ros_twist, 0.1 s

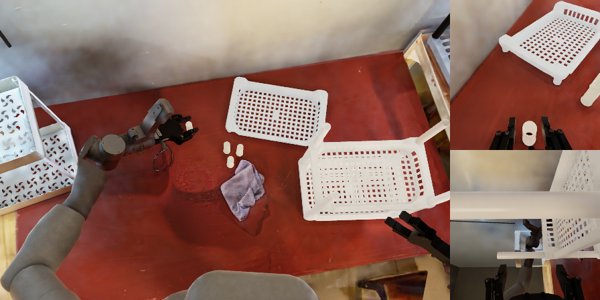R 215 -367 226, 64 76 0, 0 0 -100, 69. L 532 106 43, 43 -75 -50, -87 -50 0, 35. Camera 106 21 1084, 31 -1 -95, -4 -100 0

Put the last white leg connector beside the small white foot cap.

right_twist: {linear: {x: 0.000, y: 0.000, z: 0.000}, angular: {x: 0.00, y: 0.00, z: 0.00}}
right_gripper: {position: 0.070}
left_twist: {linear: {x: 0.003, y: -0.004, z: -0.006}, angular: {x: 0.06, y: -0.01, z: 0.02}}
left_gripper: {position: 0.005}
